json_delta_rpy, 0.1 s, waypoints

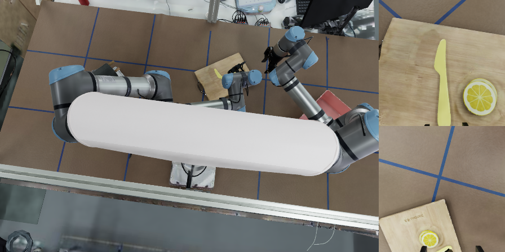R 553 -332 243, -5 16 -99, -97 -26 1, 66. L 497 -178 73, 24 23 -94, 69 -72 0, 46. Camera -185 29 1581, 25 2 -97, 12 -99 1

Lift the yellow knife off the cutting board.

{"right": {"position": {"x": -0.2, "y": -0.9, "z": -0.4}, "rotation": {"roll": 0.3, "pitch": -0.1, "yaw": -0.3}, "grip": 0.76}, "left": {"position": {"x": 7.9, "y": 7.6, "z": -12.5}, "rotation": {"roll": 0.0, "pitch": 0.0, "yaw": 0.2}, "grip": 0.42}}
